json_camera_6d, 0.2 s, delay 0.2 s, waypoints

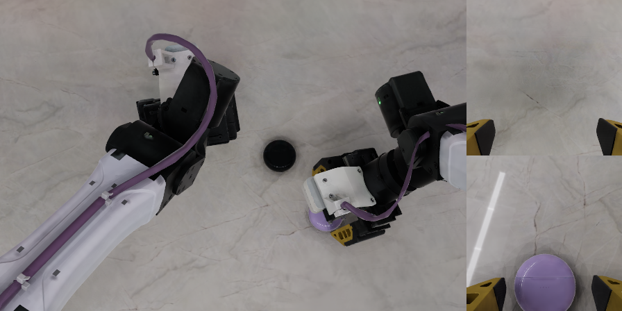R 136 75 758, -55 43 71, -34 -90 27, 65. L -60 -69 764, -1 -35 94, 99 -14 -5, 75. Camera 780, 0 -29 -96
{"right": {"position": [0.136, 0.075, 0.758], "rotation": [-0.760, 0.091, -0.644, -0.340, -0.900, 0.273], "gripper": 0.065}, "left": {"position": [-0.060, -0.069, 0.764], "rotation": [-0.150, -0.925, -0.350, 0.989, -0.143, -0.047], "gripper": 0.075}}

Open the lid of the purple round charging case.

{"right": {"position": [0.137, 0.083, 0.773], "rotation": [-0.762, 0.093, -0.640, -0.338, -0.901, 0.272], "gripper": 0.065}, "left": {"position": [-0.061, -0.069, 0.764], "rotation": [-0.145, -0.925, -0.351, 0.989, -0.140, -0.040], "gripper": 0.075}}
